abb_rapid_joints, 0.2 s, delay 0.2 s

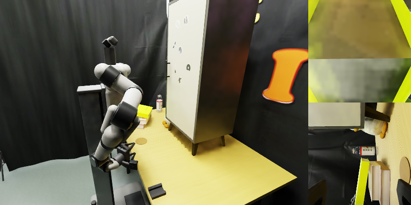R joints 37 95 -67 -118 120 -37 -89, 46 -191 130, 85 53 0, 0 0 -100, 66. L joints 1 91 -56 -69 104 23 -98, 166 421 139, 60 -79 -13, 11 -8 99, 39. Camera -110 -893 672, 35 87 -34, 93 -37 0
T_ROB_R: MoveAbsJ [37.1,95.3,-66.7,-118.1,119.8,-36.6,-89.3], vmax, fine, tool0;
T_ROB_R: g_MoveTo 65.9;
T_ROB_L: MoveAbsJ [1.1,90.5,-56.3,-69.3,104.2,23.5,-98.3], vmax, fine, tool0;
T_ROB_L: g_MoveTo 39.4;

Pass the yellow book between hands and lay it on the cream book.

T_ROB_R: g_MoveTo 66.1;
T_ROB_L: MoveAbsJ [9.3,87.7,-44.8,-65.7,102.0,27.0,-96.3], vmax, fine, tool0;
T_ROB_L: g_MoveTo 78.5;
